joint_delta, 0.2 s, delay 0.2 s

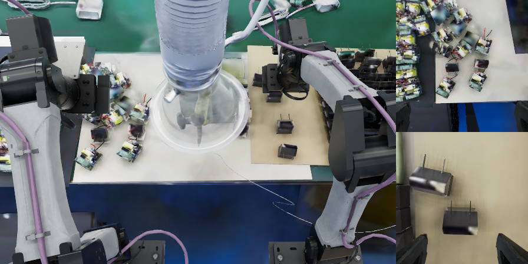R joints 9 111 80 -40 2 7, 431 -168 76, 33 2 -94, 2 -100 -1, 61. L joints 13 74 90 -80 6 12, 268 274 293, 45 0 -89, -1 -100 0, 90. Camera -86 44 909, 41 0 -91, 1 -100 0

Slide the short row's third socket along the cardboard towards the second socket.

R504504507497503503501
